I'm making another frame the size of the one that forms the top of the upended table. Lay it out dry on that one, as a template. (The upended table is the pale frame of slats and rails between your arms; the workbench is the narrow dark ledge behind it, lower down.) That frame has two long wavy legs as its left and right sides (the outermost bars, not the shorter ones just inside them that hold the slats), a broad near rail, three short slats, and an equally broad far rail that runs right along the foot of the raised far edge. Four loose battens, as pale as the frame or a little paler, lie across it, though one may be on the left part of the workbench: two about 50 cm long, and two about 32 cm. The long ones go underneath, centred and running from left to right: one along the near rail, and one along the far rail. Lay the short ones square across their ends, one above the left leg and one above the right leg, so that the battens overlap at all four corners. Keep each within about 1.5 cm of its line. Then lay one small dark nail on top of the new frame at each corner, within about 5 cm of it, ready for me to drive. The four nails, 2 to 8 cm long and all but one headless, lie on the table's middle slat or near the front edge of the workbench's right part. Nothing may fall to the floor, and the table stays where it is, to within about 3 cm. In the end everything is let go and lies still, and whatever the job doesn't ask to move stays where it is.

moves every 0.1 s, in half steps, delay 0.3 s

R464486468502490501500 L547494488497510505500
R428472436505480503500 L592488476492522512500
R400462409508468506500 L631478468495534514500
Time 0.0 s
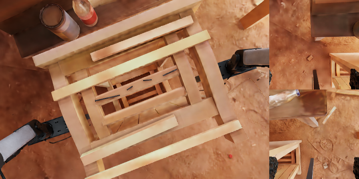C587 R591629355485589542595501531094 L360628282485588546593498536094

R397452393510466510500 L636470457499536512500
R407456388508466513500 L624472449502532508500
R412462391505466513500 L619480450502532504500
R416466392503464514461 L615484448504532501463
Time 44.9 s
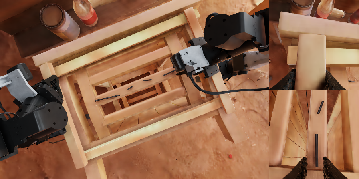C587 R528630270442577475457497590023 L435625267496572569588470536032

R499478494497496512500
R498476492497496512500
R498476492495496511500
R498476492495496511500
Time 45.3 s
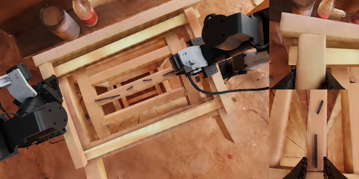C587 R528630271441577476458496591023 L435625267495572569589471537032

R500476490495494511500
R500476490494494513500
R501476488494494513500
R501476488492494512500
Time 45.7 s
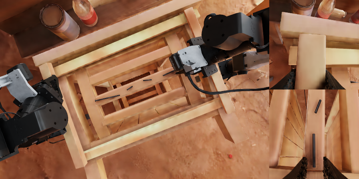C587 R528630271441577477459495591023 L434625267495572569589472537032

R501476488492494512500
R498476489493494510500
R499476487493494510500
R498476489492494512500
R498476489493494510500
R498476489493494510500
R499476487493494510500
R498476489492494512500
R498476489492494512500
R498476489492494512500
R499476487492494512500
R499476487493494510500
R499478487493492510500
R499478487493494510500
R499478487493494510500
R497478486493494510500
R498478489493494510500
R498478489493494510500
R498478489493494510500
R499478487493494510500
R499478487493494510500
R498480489493494510500
R496482488493494510500
R496482488494494508500
R496484488494494508500
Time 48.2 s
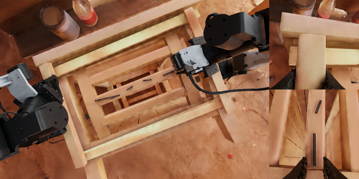C587 R528630271440577477458495591023 L434625267494572569589472536032

R495484489494494508500
R495484489494496508500
R495484489494494508500
R495484489494494508500
R494484491496496509500
R495484489496494509500
R494484491496496509500
R496484492496496509500
R496484492496496509500
R495484494496496509500
R493484493494496508500
R494486491494496508500
R494486491494496508500
R495486489494494508500
R494486491494494508500
R488482479494494508500 L503514499497498505490
R480478472493492507500 L504528501495498511490
R475486476492494504500 L503530499495498511490
R469494479494494501500 L500524500497498508490
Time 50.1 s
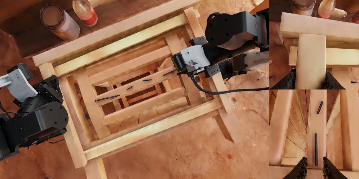C587 R528629271440576476458496591023 L434625267494572569589472536032

R468502480494496498500 L498512499499498502490
R468502480494496498500 L498510499499498502490
R471500482494496501500 L498506499
R472496484494496501500
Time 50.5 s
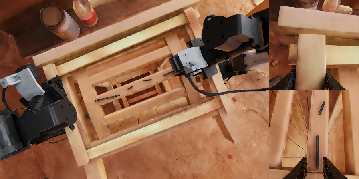C587 R527631270443578475457497590023 L435630268489574567591480537032

R474496485495496504500 L498500499
R474498485494496501500 L497498498
R472502484494496501500 L498498499501500498520
R471504485496496499500 L498498499501500498520
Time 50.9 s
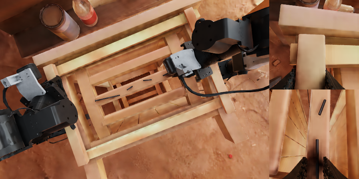C587 R526633269445580475457499590023 L434630268489574567591480537032

R473504486 L507462500507504486518
R476504486 L517426504513506475500
R477504487496496499477 L533406501515518467500
R477504487496496499477 L546400497517530465500
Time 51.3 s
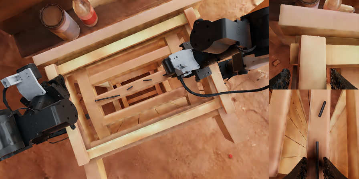C587 R525633269445580474457499590023 L434630268489574567591480537050

R476508496500500500493 L546436490511542483500
R481512499 L546460486508550496500
R481512499 L551470482506556502500
R481512499 L554472478508560503500
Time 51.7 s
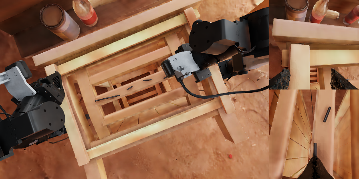C587 R524632267445579472455501589003 L437620269500570571590469530050

R481512499 L557474476511562502471
R481512499 L559476475511564502471
R481512499 L561476471513566499485
R483512500 L564474471512566496500
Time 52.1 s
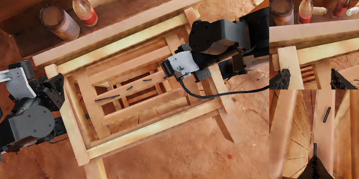C587 R524632267445579472455501589003 L441617268512568572596474509044

R503486502500500507498 L565474469513566492500
R525460503499500516498 L566470470514566490500
R538440504497500522498 L567474466513568487500
R550422505497500529498 L569472463515568486500
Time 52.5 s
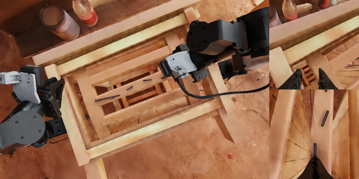C587 R522632267444578472455500589003 L446616266526567570597481482022

R544432503497500525498 L572472459514568483500
R530454501498500518498 L572468459515568481500
R517476500499500509498 L570468458515568481500
R510484500 L569466455517570482500
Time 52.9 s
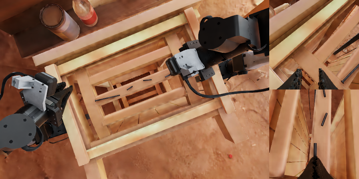C587 R526627268439574472455497589003 L453618261543565562588485455022

R511484498 L568464454517570482500
R511484498 L566462453520570482500
R511484498 L565466455520568482500
R511484498 L566468453520568485500
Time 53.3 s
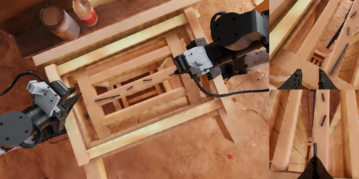C587 R527625268436572472456495590003 L459619257557564551573489432022

R511484498497498505498 L564468456520568485500
R511484498497498505498 L564470459520566485500
R511484498 L561478467516560487500
R512484496497498505498 L561482471513554487500
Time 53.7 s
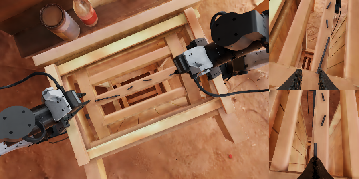C587 R527625268436572472456495590003 L465621252568563537552494415022

R512484496497498505498 L561490481508542488500
R512484496497498505498 L561498489503532492500
R512484496 L550492491502524489500
R512484496 L538480490500520486500
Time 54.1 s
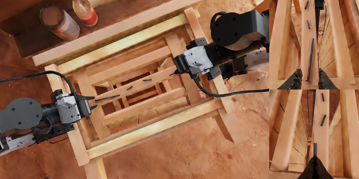C587 R527625268436572472456495590003 L470623250573564525532500405022

R509486497 L514480490501510488500
R508490496 L496492495499502497500
R506492495 L497492493
R506492495 L500490493
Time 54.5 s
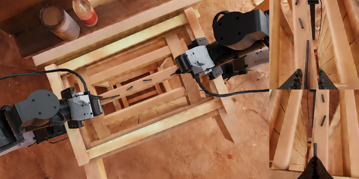C587 R528624268435571472456495590003 L474628250571568520526501403022

R507492497 L506486492500504493500
R507492497 L508482491500504490500
R507492497 L510482490500506490500
R506492495 L510482490500506490500
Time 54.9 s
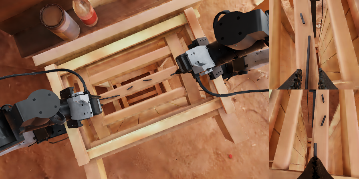C587 R528624268435571472456495590003 L473629250569570520527501404022

R506492495 L510482490500506490500
R506492495 L510482490500506490500
R507492497 L510482490500506490500
R507492497 L510482490498506489500
R507492497 L510482490500506490500
R506492495 L508482491500506490500
R505494496 L508482491500506490500
R505494496 L508482491500506490500
R505494496 L508482491500506490500
R505494496 L508482491500506490500
R505494496 L508482491500504490500
R505494496 L508486496501502491500
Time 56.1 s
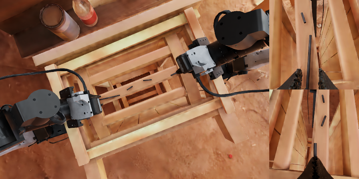C587 R528623268435571472456495590003 L473629250569570520527502404022

R505494496 L508490498502502494500
R505494496 L507492500
R505494496 L507494500
R505494496 L507494500
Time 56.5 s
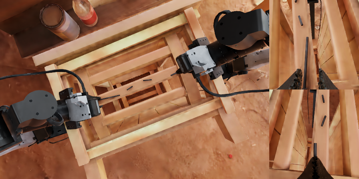C587 R528623268435571472456495590003 L473628249570568519526501403022

R505494496 L507494500
R505494496 L507494500
R505494496 L507494500
R504496498 L507494500
L507494500
L507494500
L504496501
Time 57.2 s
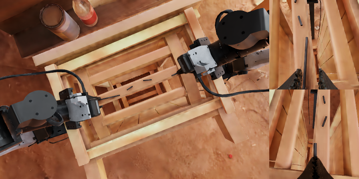C587 R528623268435570471455495589003 L473628249571568519526500403022

L503498499
hold
hold
R548498494502510489498 L510504510500498500500
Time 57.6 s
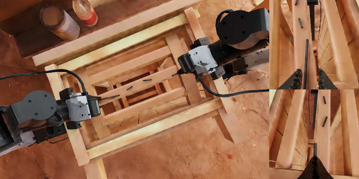C587 R528623268435570471455496589003 L473627249571567519526501403022

R594496490503520478498 L520508521
R620482478502520482498 L521518522498496503500
R621466479502520489498 L521528522495498507500
R610468478501514496498 L520532516494498508500
R599474476501508498498 L517532514494498508500
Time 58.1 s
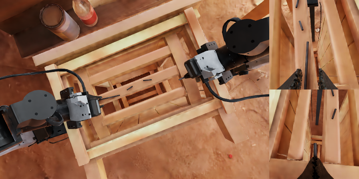C587 R536622264439573471456499590003 L474627250572566520526501403022

R578490478504502498498 L515532513494498508500
R562500480508498498498 L514532512493498510500
R531528497516504494498 L512530511493498510500
R511552505523508491498 L510530510494498508500
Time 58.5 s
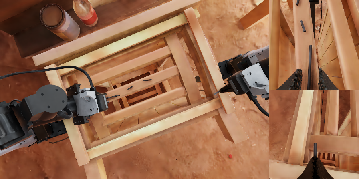C587 R556616254441573465450502587003 L477630252570569519526500403022

R494546515522512493498 L509524508495498507500
R491538516518510495498 L507522507495498507500
R488510499506506502498 L505522506495498507500
R485496483498502503498 L505522506495498507500
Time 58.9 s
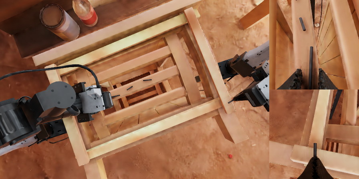C587 R564619250446576465446501584003 L478633253568571518526499403022

R485496483 L503522507495498507477
R483496486 L504522505495498507477
R485498487 L499526512498496511492
R485498487 L494530515498494513500
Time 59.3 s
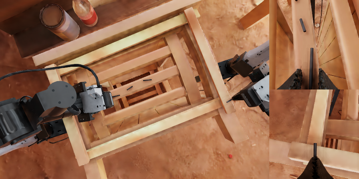C587 R564620250447578466448501585003 L479633253569571516525498403015

R486498488 L495528514498494513500
R486498488 L495528514498494513500
R486498488 L484502509502494504498
R486498488 L474478502507492497498
R486498488 L463456497511492491498
R486498488 L454438490513494485498
R487498491 L463456494510494490498
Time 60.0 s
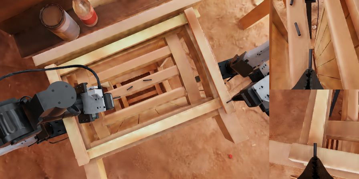C587 R564620250446577466448502585003 L480632252570569515524497403003

R489498495 L477484501504494498498
R491500499 L490510508500494507498
R492502502 L494516508499494509498
R492502502 L494516508499494509498
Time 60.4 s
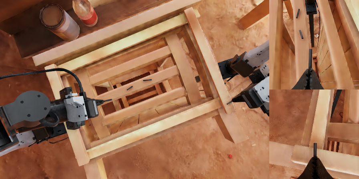C587 R564619249446576464447502585003 L475622250577561520524501403003

R492502502 L494516508499494509498
R493502503 L494516508499494509498
R493502503 L494516508499494509498
R493502503 L495516507497496508498
R493502503 L497512505498498506498
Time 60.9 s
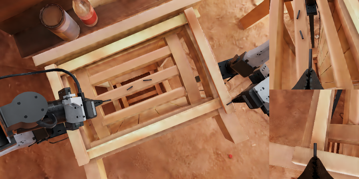C587 R564619249446576464447502585003 L474622250577561520525501403003

R493502503 L496506502
R493502503 L496502502
R494502501
hold
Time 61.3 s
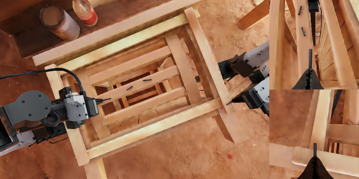C587 R563619249445576464447502585003 L474624250575563521526502403003

hold
hold
hold
hold
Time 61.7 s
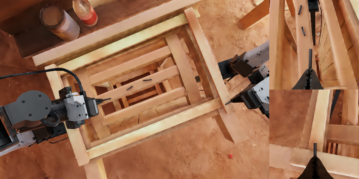C587 R563619249445576465448501585003 L474624250575563521526501403003

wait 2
R498516503507500497498 L480504511492476509498
R495530507511502495498 L459512521484452520498
R498536506512502493498 L449500528483440518498
R498536506512502493498 L450482531488438511498
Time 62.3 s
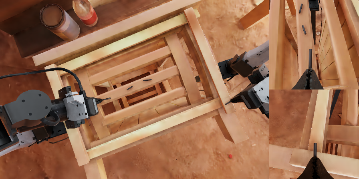C587 R563619249445576465448501585003 L473624251574564522527501404003

R499526504508500496498 L446472526493440503498
R501522506505500496498 L447468524497440501498
R502518504505500496498 L438464523501442496498
R504520505506500495498 L432456521504442491498
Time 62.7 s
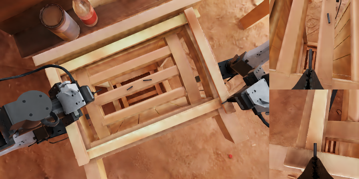C587 R562623249446578469449499586003 L467625256561571535551499414003

R507520505507498493498 L429458522507440490498
R507520505506498492498 L427456518508442488498
R508520506506498492514 L429460519509442487498
R508518506505498493514 L428466521508440488498
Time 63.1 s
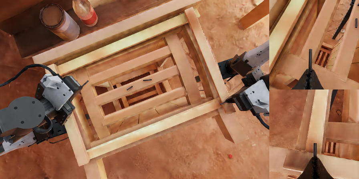C587 R562624249446578469449499586003 L458622261548572550573499432003

R503482502496496502510 L435474521507440490498
R498448499489496509500 L442482521505442493498
R472436498485500514506 L445484520503442492498
R451430498484504516506 L446486519502442494498
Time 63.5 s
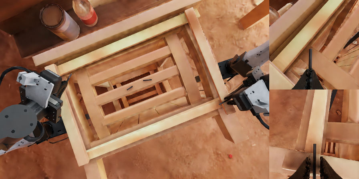C587 R562624249446578469449498586015 L449618264535569564589498454003

R416468510490516510500 L447482517503444492498
R392494516494522505500 L445480516506444492498
R374510521495526504500 L449488514505452496498
R369512522493524507500 L455496513504458501498
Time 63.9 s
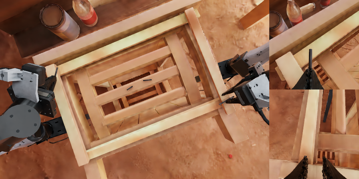C587 R555616251438572470456500590021 L442616268518568571598495479003

R368514526492520509500 L461522507499470512498
R372512531492516512500 L467544502497480522498
R379514528495510511500 L473538501498486521498
R385522523498506506500 L477526501498490518498
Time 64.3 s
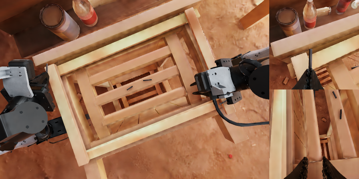C587 R534619257433572483475500597021 L437616270505568573600493500003

R407532509500500500500 L497502501500498500498
R426536498501496496500 L511490498502502487498
R456514489500492500500 L511490498502502487498
R479496488498492503500 L509490497501502488498
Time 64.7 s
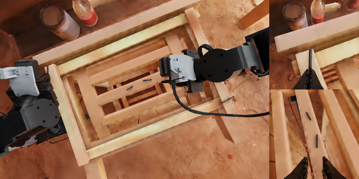C587 R513625264431572493489500599021 L435621270498570571600498505003

R497484486497494505500 L504490498503502492498
R506484487497498505500 L499490497503500492498
R507486490 L499490497503500492498
R507486490 L499490497502500494498
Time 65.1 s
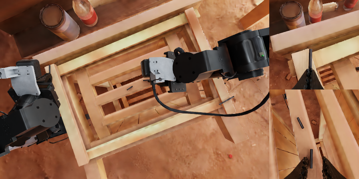C587 R508630264433574494489499599021 L436621270500571571600496504003

R506486492 L499490497503500495498
R506486495 L498490499503500495498
R506486495 L497490498503500495498
R506486495 L498490499503500495498
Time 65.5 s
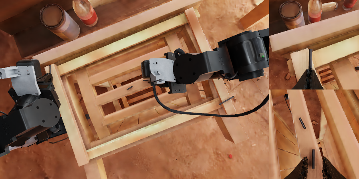C587 R508630264433574493488499599021 L437621270501571571600495504003

R506486495 L498490499503500495498
R506486495 L498490499503500495498
R506486495 L497490498503500495498
R506486495 L498490499503500495498
R506486495 L498490499
R505486496 L498492499
R504486498 L498492499
R504488498 L498492499
R504488498 L498492499
R504488498 L498492499
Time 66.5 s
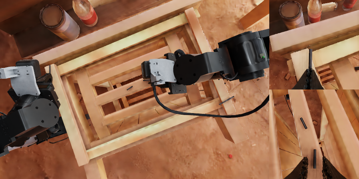C587 R508630263433573493488499599021 L437621270501570571600495504003

R504488498 L498494499
R506488499 L498494499
R504488498 L501498498
R504490498
R504492498
R504492498
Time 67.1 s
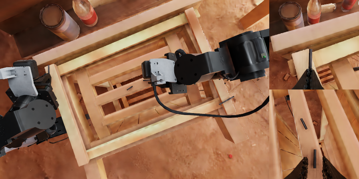C587 R508629263432573493488499599021 L436620269502570571600493504003

R503492499
R503492499
R503492499
R503492499
R503492499
R503492499
R501494498
hold
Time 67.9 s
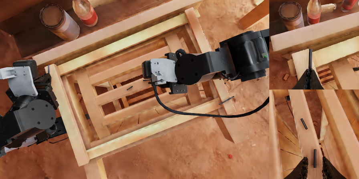C587 R508629263432573492488499599021 L436620269502570571600493504003

hold
hold
R492516490499496494500 L502512497498504506498
R486532481498494489500 L507526490496506509498
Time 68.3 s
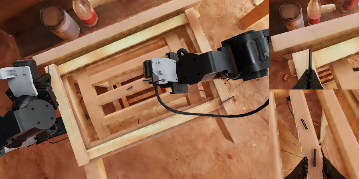C587 R508628263431572492488500599021 L436620269502570572600493505003

R484540481497494486500 L504532491495506511498
R481548482499494484500 L503534492494504513498
R480548484500496486500 L498524496496502509498
R482544488502498487500 L499520497495502507498
R482540490502498487500 L499518497495502507498
